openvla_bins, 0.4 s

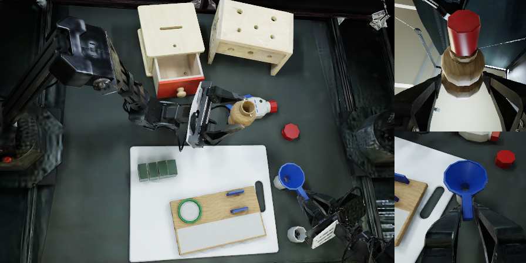R 257 155 833, -51 -56 65, 85 -43 30, 14. L 91 -38 722, 91 3 -42, 20 -91 36, 52. Camera 863, 17 -32 -93

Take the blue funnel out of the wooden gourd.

126 131 137 128 128 128 0 128 128 128 128 128 128 162
